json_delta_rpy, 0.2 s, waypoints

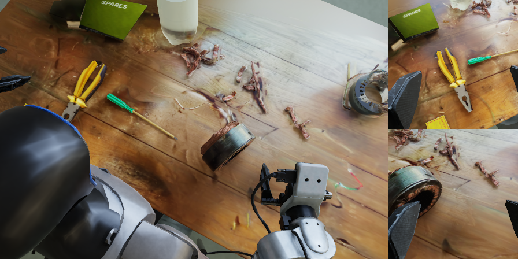R 231 -277 179, 73 33 -59, 38 -92 -5, 82. L 159 281 245, 73 -32 -61, -36 -93 5, 82. Camera 62 -157 769, 26 13 -96, 45 -89 0

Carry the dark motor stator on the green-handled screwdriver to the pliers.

{"right": {"position": {"x": -1.4, "y": 0.9, "z": -1.4}, "rotation": {"roll": -0.8, "pitch": -0.5, "yaw": 0.9}, "grip": 0.51}, "left": {"position": {"x": 2.7, "y": 0.1, "z": -9.7}, "rotation": {"roll": 0.0, "pitch": 0.1, "yaw": -0.9}, "grip": 0.54}}
